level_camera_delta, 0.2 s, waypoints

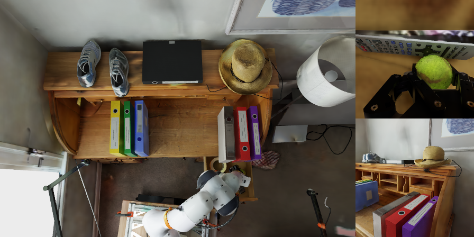R 452 1750 41, 41 90 16, -38 0 93, 57. Camera 1794, 0 97 25, 100 0 0

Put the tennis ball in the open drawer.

R510506517501502501460
